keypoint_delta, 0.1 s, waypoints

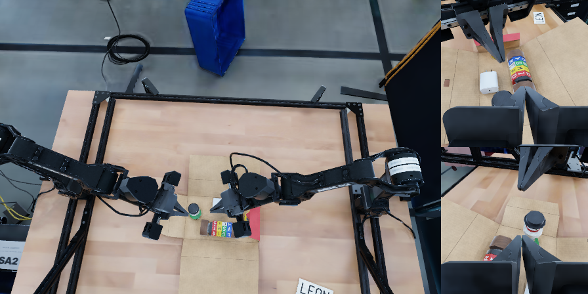R -10 879 164, -84 52 -18, -21 0 98, 0. L -95 860 152, 78 59 -23, -28 -1 -96, 0. Camera 992, 1 92 38, 100 -1 0

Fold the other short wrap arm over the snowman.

R466496515504504492502504492 L466501497499500499499500499
